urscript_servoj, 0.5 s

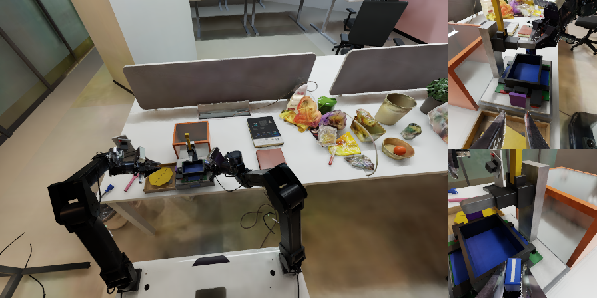R joints 25 113 58 35 -30 -10, 437 -8 104, 53 79 -30, 83 -56 -1, 14. L joints 11 114 85 -52 69 82, 416 217 146, 21 -91 -35, -97 -23 0, 21. Camera -89 -68 831, 64 -3 -77, -9 -100 -3
servoj([0.4389, 1.9696, 1.0098, 0.6164, -0.5180, -0.1782]) # right
rq_move(215) # right
servoj([0.1844, 1.9830, 1.4866, -0.9113, 1.2104, 1.4377]) # left
rq_move(194) # left

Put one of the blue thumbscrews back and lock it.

servoj([0.3269, 2.1064, 1.3003, 0.2335, -0.9805, -0.5165]) # right
rq_move(255) # right
rq_move(192) # left
